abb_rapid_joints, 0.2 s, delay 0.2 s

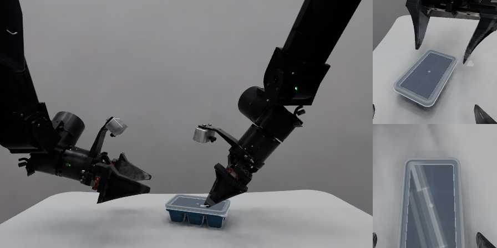R joints 21 123 70 -10 -29 -44, 398 -64 56, 18 60 -78, 95 -31 -3, 88. L joints -9 132 63 24 66 43, 401 72 78, 11 -95 -29, -99 -12 3, 88. Camera -38 -10 198, 100 0 -3, 0 -100 -1
T_ROB_R: MoveAbsJ [21.4,122.7,70.1,-10.0,-29.2,-43.9], vmax, fine, tool0;
T_ROB_R: g_MoveTo 88.0;
T_ROB_L: MoveAbsJ [-9.4,131.6,62.8,24.5,66.0,43.0], vmax, fine, tool0;
T_ROB_L: g_MoveTo 88.0;

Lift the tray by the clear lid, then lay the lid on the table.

T_ROB_R: MoveAbsJ [22.7,126.3,71.6,-7.0,-27.8,-41.8], vmax, fine, tool0;
T_ROB_L: MoveAbsJ [-9.4,131.5,62.8,24.5,66.0,43.0], vmax, fine, tool0;
